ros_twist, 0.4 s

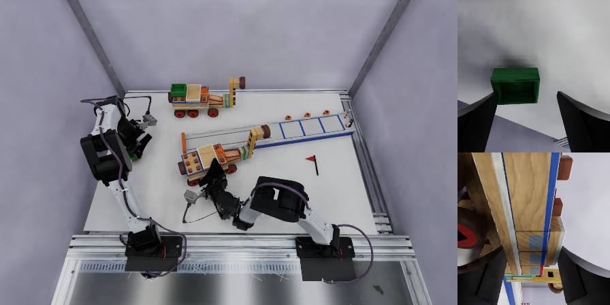R 274 91 106, 89 45 1, -1 -1 100, 64. L 381 437 60, 6 -15 -99, -68 -73 7, 82. Camera -173 15 960, 51 2 -86, 1 -100 -2

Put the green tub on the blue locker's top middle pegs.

right_twist: {linear: {x: 0.000, y: 0.000, z: 0.000}, angular: {x: 0.00, y: 0.00, z: 0.00}}
right_gripper: {position: 0.023}
left_twist: {linear: {x: 0.000, y: -0.005, z: 0.000}, angular: {x: -0.01, y: 0.01, z: -0.01}}
left_gripper: {position: 0.082}
